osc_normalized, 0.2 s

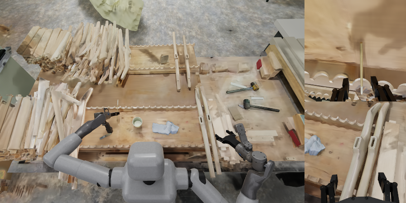R 257 -441 268, 75 29 -60, 35 -94 -1, 72. L 503 297 58, 55 -19 -81, 2 98 -21, 40. Camera -88 -28 1207, 52 2 -85, 1 -100 -2

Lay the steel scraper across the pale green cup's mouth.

[0.000, 0.000, 0.000, 0.000, 0.000, 0.000, -1.00, 0.009, 0.027, 0.033, -0.067, 0.001, 0.096, -0.11]
